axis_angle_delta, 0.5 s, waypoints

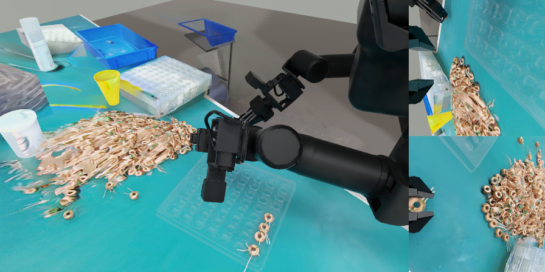R 308 -42 33, 59 38 -71, 51 -86 -4, 20. L 335 196 141, 51 -62 -59, 84 49 22, 43. Camera 110 691 590, 33 -71 -63, -91 -42 0

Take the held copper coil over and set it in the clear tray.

right position: 4.7 4.9 8.7; rotation: 0.92 0.38 0.11 38.2; gripper: 0.7
left position: 2.1 -3.8 0.8; rotation: 0.20 -0.81 0.55 0.4; gripper: 4.2
